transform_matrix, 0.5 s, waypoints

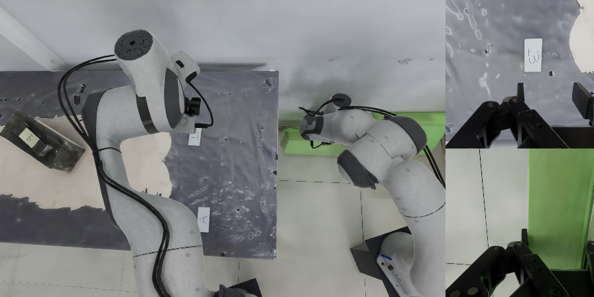R 525 -282 -471, -10 5 -99, 92 -37 -11, 48. L 575 231 187, 0 0 -100, 41 91 0, 55. Camera 210 134 999, 28 2 -96, -32 -94 -12
right matrix: 0.372 0.923 -0.100 0.525 0.928 -0.368 0.050 -0.282 0.010 -0.111 -0.994 -0.471; gripper: 0.048
left matrix: -0.911 0.413 0.001 0.575 0.413 0.911 0.002 0.231 0.000 0.002 -1.000 0.187; gripper: 0.055

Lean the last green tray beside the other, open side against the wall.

right matrix: 0.372 0.921 -0.120 0.532 0.928 -0.369 0.043 -0.287 -0.004 -0.127 -0.992 -0.485; gripper: 0.059
left matrix: -0.911 0.413 0.002 0.575 0.413 0.911 0.003 0.231 -0.001 0.003 -1.000 0.187
